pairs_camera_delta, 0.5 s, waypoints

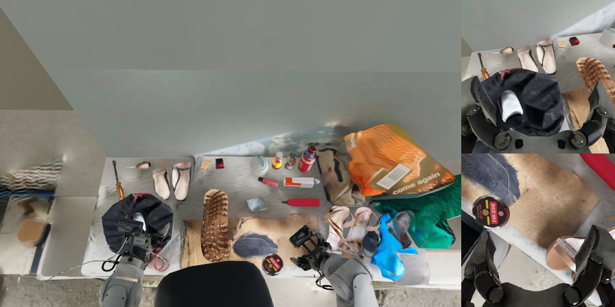R 245 318 1141, -32 -7 95, 79 -57 22, 110. L -259 209 1097, 17 -74 66, 99 15 -8, 126. Camera 1281, 0 -45 -89

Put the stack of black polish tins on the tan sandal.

R: position x=-82 y=+60 z=+28 rotation rx=-12.8 ry=-0.8 rz=-23.2
